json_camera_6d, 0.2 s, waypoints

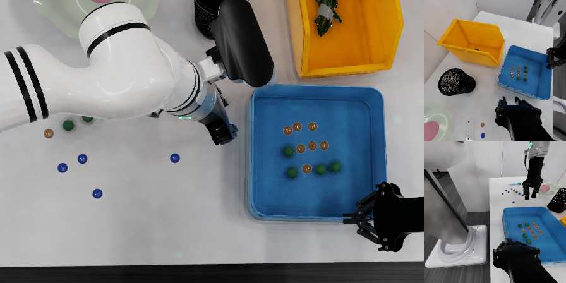R 192 107 801, -69 14 71, 2 -98 21, 3. L 17 -34 789, 27 12 95, 32 92 -21, 27. Camera 850, 3 -22 -98
{"right": {"position": [0.192, 0.107, 0.801], "rotation": [-0.721, -0.161, -0.675, 0.020, -0.977, 0.212], "gripper": 0.003}, "left": {"position": [0.017, -0.034, 0.789], "rotation": [0.907, -0.363, -0.214, 0.321, 0.924, -0.206], "gripper": 0.027}}

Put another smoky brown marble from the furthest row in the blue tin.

{"right": {"position": [0.192, 0.107, 0.801], "rotation": [-0.721, -0.162, -0.674, 0.021, -0.977, 0.212], "gripper": 0.000}, "left": {"position": [-0.044, -0.060, 0.807], "rotation": [0.902, -0.409, -0.137, 0.378, 0.903, -0.202], "gripper": 0.027}}
